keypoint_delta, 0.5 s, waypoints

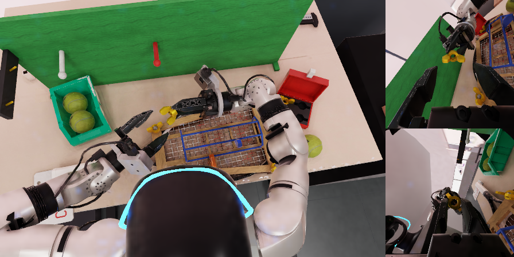R -39 507 214, -97 -15 -21, -18 98 13, 24. L -80 505 171, 72 5 70, 41 78 -48, 64. Camera 692, 0 95 31, 100 0 0

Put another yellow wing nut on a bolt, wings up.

R500500500496523503504477497 L524500518498504503494496505
